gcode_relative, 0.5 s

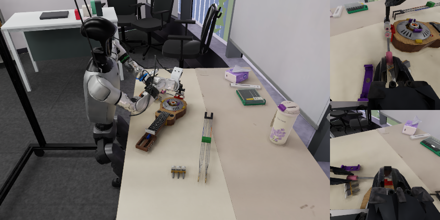R 355 151 113, 40 77 -50, 89 -46 1, 16. L 250 208 52, 77 -41 -49, -47 -88 0, 15. Camera 257 -963 768, 1 81 -59, 100 -2 0

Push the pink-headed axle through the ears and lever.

T1 G91 G1 X-0.1 Y0.2 Z-7.3 A0.0 B0.0 C0.0 S0.0
T2 G91 G1 X0.0 Y0.0 Z0.0 A0.0 B0.0 C0.0 S0.0
